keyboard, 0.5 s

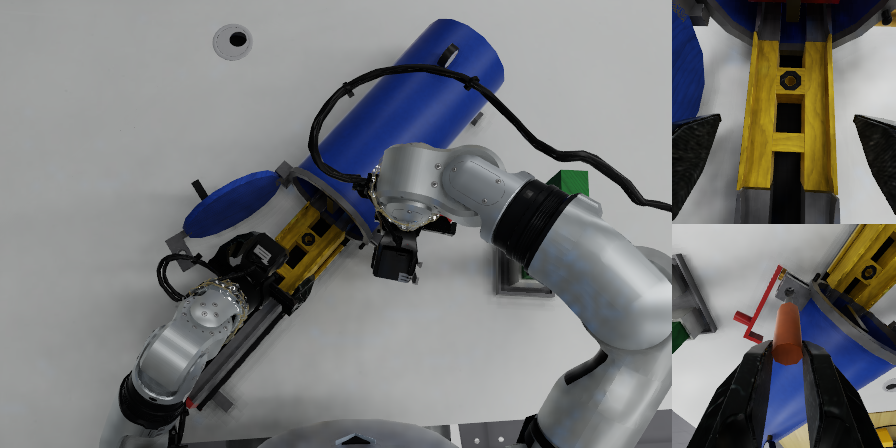R 66 652 157, 0 100 5, -98 -1 19, 17. L -67 760 132, 43 73 53, 78 -1 -63, 81. Camera 839, 0 97 23, 100 0 0

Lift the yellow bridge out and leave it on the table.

R> x15 L> a1 f6 s1 k1 j1
